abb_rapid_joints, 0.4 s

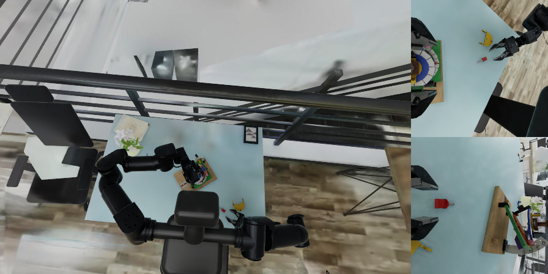R joints -14 -63 111 -82 -18 -49 -24, 86 -206 37, 44 76 -48, 87 -50 -1, 43. L joints -68 47 -85 -127 9 17 -74, 264 27 291, -35 -34 -87, -55 83 -10, 68. Camera 72 -22 1427, 37 1 -93, 8 -100 2
T_ROB_R: MoveAbsJ [-13.7,-63.0,110.6,-81.9,-18.2,-48.7,-24.4], vmax, fine, tool0;
T_ROB_R: g_MoveTo 42.6;
T_ROB_L: MoveAbsJ [-67.6,47.1,-85.0,-127.2,9.4,17.1,-74.0], vmax, fine, tool0;
T_ROB_L: g_MoveTo 67.7;

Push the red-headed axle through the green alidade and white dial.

T_ROB_R: MoveAbsJ [-14.1,-57.9,109.9,-79.2,-20.5,-47.3,-23.4], vmax, fine, tool0;
T_ROB_R: g_MoveTo 42.3;
T_ROB_L: MoveAbsJ [-67.6,47.0,-85.0,-127.1,9.4,17.1,-74.0], vmax, fine, tool0;
T_ROB_L: g_MoveTo 27.4;
